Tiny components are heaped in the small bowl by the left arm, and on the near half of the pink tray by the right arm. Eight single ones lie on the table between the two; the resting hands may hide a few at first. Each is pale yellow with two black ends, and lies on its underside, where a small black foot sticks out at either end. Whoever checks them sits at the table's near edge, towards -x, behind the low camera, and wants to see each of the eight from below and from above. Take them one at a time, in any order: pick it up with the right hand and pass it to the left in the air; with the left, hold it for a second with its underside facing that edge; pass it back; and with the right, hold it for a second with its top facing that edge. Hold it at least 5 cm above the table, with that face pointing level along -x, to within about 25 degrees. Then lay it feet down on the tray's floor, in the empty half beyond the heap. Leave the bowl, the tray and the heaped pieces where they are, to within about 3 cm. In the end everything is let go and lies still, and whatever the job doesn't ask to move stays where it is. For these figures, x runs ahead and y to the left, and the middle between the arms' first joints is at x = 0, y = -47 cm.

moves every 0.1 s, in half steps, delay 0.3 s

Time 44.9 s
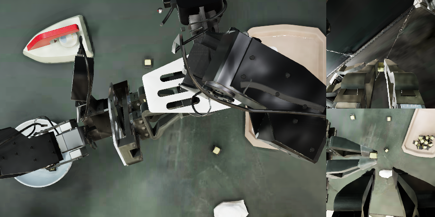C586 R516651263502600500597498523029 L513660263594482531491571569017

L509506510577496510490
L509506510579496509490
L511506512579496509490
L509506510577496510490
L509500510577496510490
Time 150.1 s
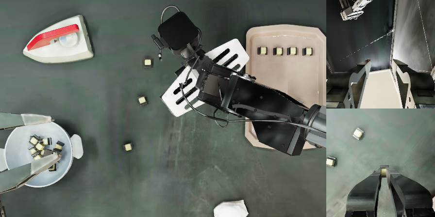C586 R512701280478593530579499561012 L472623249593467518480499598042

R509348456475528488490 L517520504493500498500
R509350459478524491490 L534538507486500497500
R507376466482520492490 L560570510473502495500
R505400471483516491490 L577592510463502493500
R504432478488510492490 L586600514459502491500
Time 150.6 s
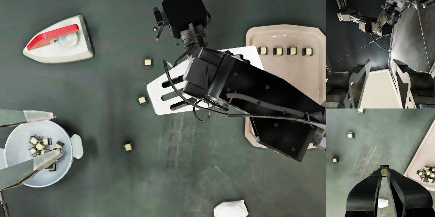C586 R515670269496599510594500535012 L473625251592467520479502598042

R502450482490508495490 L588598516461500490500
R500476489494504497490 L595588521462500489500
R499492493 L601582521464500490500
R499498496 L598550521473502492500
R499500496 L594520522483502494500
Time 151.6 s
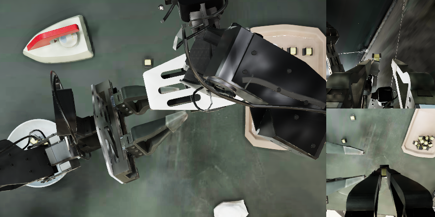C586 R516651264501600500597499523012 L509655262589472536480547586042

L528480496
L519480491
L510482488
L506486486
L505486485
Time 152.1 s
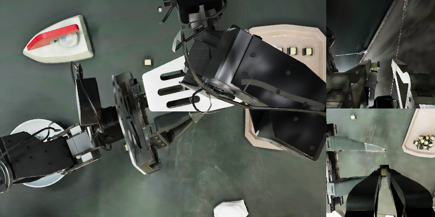C586 R515651263501600500597499524012 L516654265589473536480547586042

L505484485
L505484487
L503484489
L502488493
L500488494
L497490497
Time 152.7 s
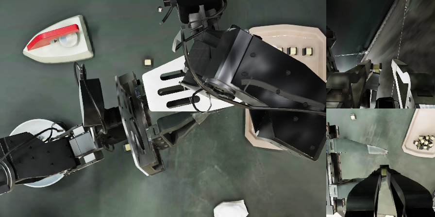C586 R515651263501600500597499524012 L517653264590473535481547586042

L499490499
L499492499
L499494499
hold
hold
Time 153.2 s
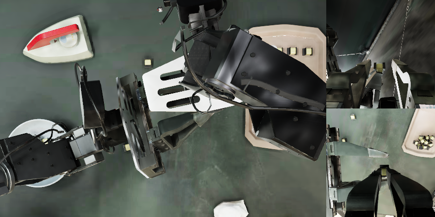C586 R516651263502600500597499524012 L517653263590472534482547586042

hold
hold
L499500501500500500466
L499500501500500500466
L500502503500500500479
L500502500500500500492
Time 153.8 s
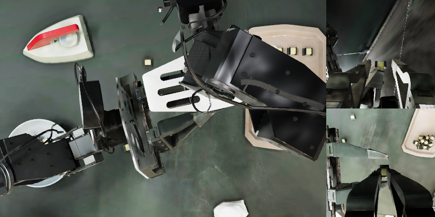C586 R516651263502600500597499524012 L517652263590471534482547587036

L500502500500500500492
L500502503500500500492
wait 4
R500500500500500500519
R500500500500500500519
R500498500500500500514
hold
hold
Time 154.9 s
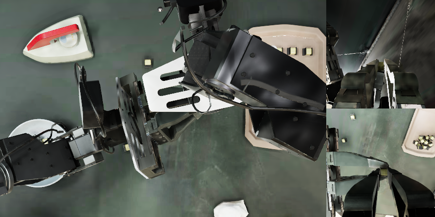C586 R516651263502600500597499524021 L517652263590471534482546587017

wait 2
L503522489496500498490
L504546478492500500490
L498552477463506498490
L491548481435514497490
L485538492421514497490
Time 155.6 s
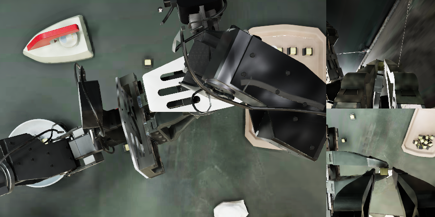C586 R516651263502600499597498524029 L517652263589470535482548586017

L480520499420514495490
L480512499421514494490
L480514499422514495490
L479512503434510496490
L479510506442508496490
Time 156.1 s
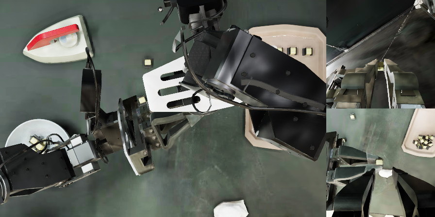C586 R516651263502600500597498524029 L515660260592486537493586551017

L483508505458506498490
L487506504470506500490
L490502504486504502490
L490504504
L493502504
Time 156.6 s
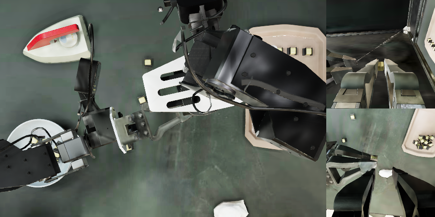C586 R516651263502600500597499524029 L513662260594499534500600504017

L491502502
L493500504
L493500504
L494500503
L497500503
hold
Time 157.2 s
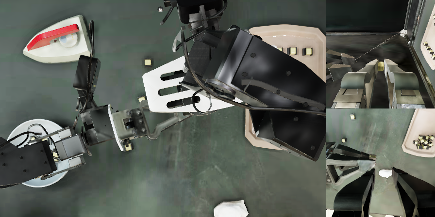C586 R516651263502600500597499524029 L512662260595501533499600500017

hold
hold
hold
hold
hold
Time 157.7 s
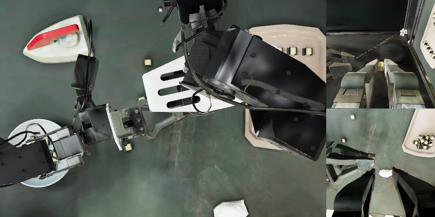C586 R516651263502600500597499524029 L512662260594501533499600500017

hold
hold
hold
hold
hold
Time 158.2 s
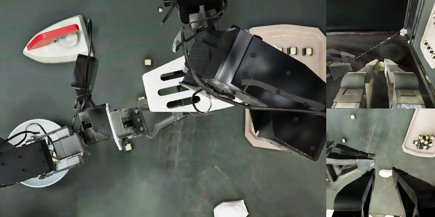C586 R516651263502600500597499524029 L512662260594501533499600500017

L501500501520498501490
L501498504538496503490
L505500509556496505490
L508510509568496508490
L509510510573496509490
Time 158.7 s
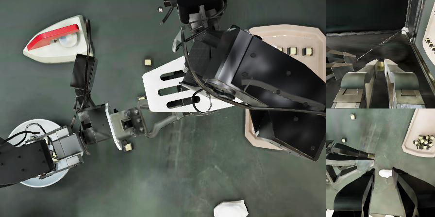C586 R516651263502600500597499524029 L511661261594499534498600508017

L509506513576496509490
L511502515578496507490
L511500515578496507490
L512502513578496507490
L512502513576496506490
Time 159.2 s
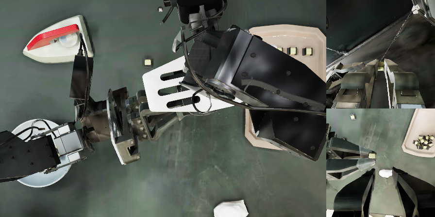C586 R516651263502600500597499524029 L512661262594486532491579561017

L512502513576496506490
L511502512576496506490
L511502512575496507490
L511502512576496509490
L512500510576498509490
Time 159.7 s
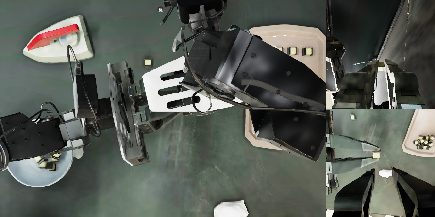C586 R516651263502600500597499524029 L513660265594474522485527595017

L511500512575498507490
L511486503556498505490
L512476495539498504490
L510470488518500502490
L511460485507502499490
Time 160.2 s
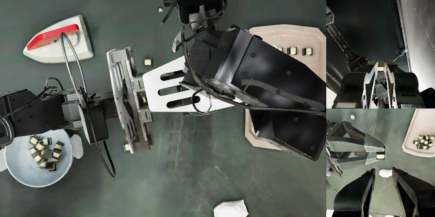C586 R516651263502600500597499524029 L515658267595471507483466592017

L508460488
L509468483
L509474486
L508484488
L506486492
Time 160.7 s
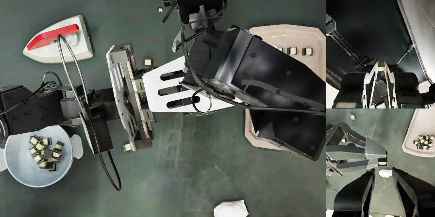C586 R516651263502600500597499524029 L515654266596473504483453586017

L507488493
L507488493
L507488493
L505490493
L503490494
L501496499
hold
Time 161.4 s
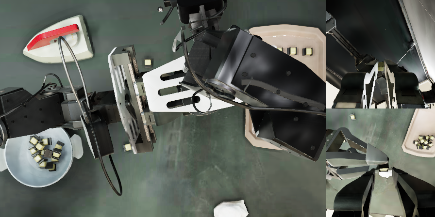C586 R516651263502600500597499524029 L516653265596472504483453586017

hold
hold
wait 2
R500500500500500500470
R500500500500500500470
R500500500500500500484
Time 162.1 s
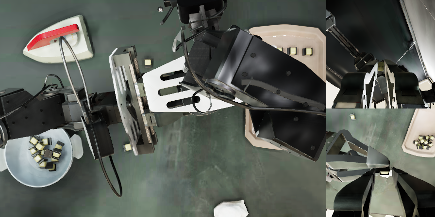C586 R516651263502600500597499524029 L516652265596472503483453587017

R499500501500500500488
R500500500500500500488
R500500500500500500488
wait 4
L500500500500500500526
L500500500500500500526
L500500500500500500519
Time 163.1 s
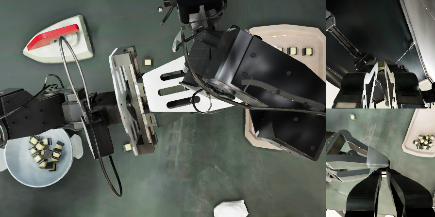C586 R516651263502600500597499524012 L516652265596472503483453587017

hold
hold
hold
hold
L476508500
